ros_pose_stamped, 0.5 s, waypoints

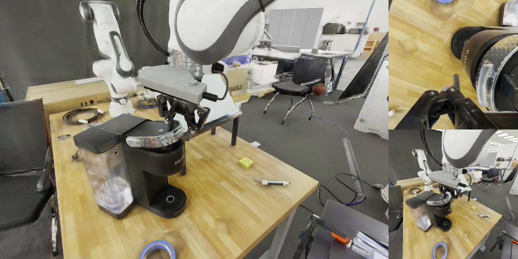R 543 111 325, 14 5 -99, 96 25 15, 56. Camera 216 411 584, 59 -64 -49, -74 -67 -1
pose: {position: {x: 0.5429, y: 0.1112, z: 0.3250}, orientation: {x: 0.609, y: 0.790, z: 0.062, w: 0.039}}
gripper: {position: 0.0556}

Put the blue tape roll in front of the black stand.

pose: {position: {x: 0.5223, y: 0.1014, z: 0.3187}, orientation: {x: 0.610, y: 0.789, z: 0.064, w: 0.052}}
gripper: {position: 0.0563}
